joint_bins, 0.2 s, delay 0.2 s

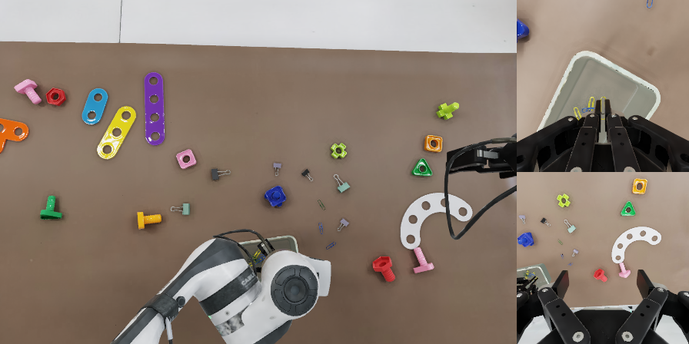R joints 4 -2 0 -96 0 93 10, 539 -356 346, -2 1 -100, -8 -100 -1, 88. L joints -44 15 -12 -119 4 133 -3, 359 -53 51, 0 -1 -100, -79 -61 0, 7. Camera 451 16 883, 15 -3 -99, 1 -100 3

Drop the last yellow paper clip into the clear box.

128 128 128 128 128 128 128 255 128 128 128 128 128 128 128 0
